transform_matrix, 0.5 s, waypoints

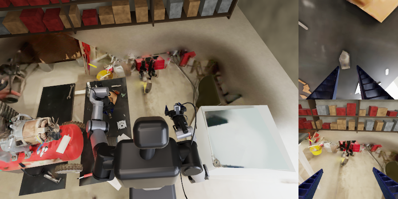R 445 -223 132, 96 15 -25, 16 -99 3, 103. L 451 306 37, -9 -3 -100, 35 -94 0, 38. Camera -160 -15 1272, 50 -2 -86, -6 -100 -2
right matrix: 0.239 0.158 0.958 0.445 0.064 -0.987 0.147 -0.223 0.969 0.026 -0.246 0.132; gripper: 0.103
left matrix: 0.932 0.351 -0.090 0.451 0.349 -0.937 -0.032 0.306 -0.095 -0.002 -0.995 0.037; gripper: 0.038

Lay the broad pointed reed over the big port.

left matrix: 0.918 0.375 -0.131 0.444 0.371 -0.927 -0.055 0.310 -0.142 0.002 -0.990 0.031
